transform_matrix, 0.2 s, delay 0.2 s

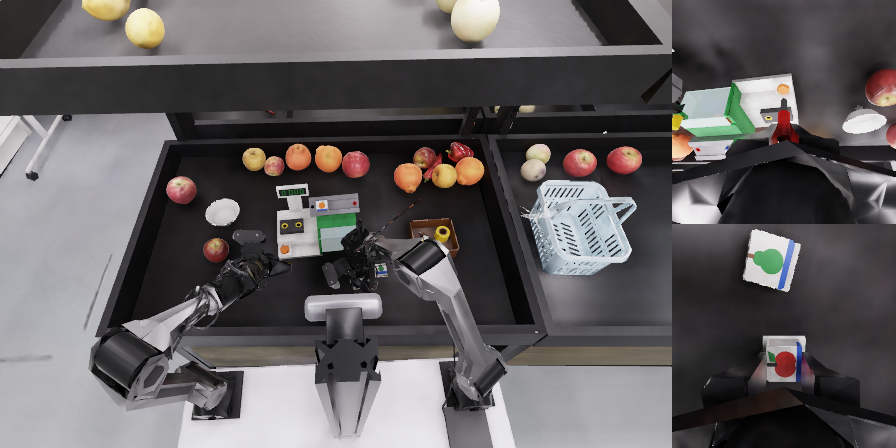R 318 -57 28, -1 -2 -100, -95 -32 2, 29. L 304 180 205, 62 -7 -78, 10 100 -2, 12. Camera -160 -4 1084, 54 0 -84, -3 -100 -2
right matrix: 0.319 -0.948 -0.013 0.318 -0.947 -0.319 -0.020 -0.057 0.015 0.019 -1.000 0.028; gripper: 0.029
left matrix: -0.781 0.097 0.616 0.304 0.066 0.995 -0.073 0.180 -0.621 -0.016 -0.784 0.205; gripper: 0.012

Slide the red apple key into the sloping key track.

right matrix: 0.322 -0.947 -0.008 0.314 -0.947 -0.322 -0.020 -0.061 0.016 0.014 -1.000 0.083; gripper: 0.000
left matrix: -0.782 0.098 0.615 0.304 0.068 0.995 -0.072 0.180 -0.619 -0.015 -0.785 0.205; gripper: 0.000
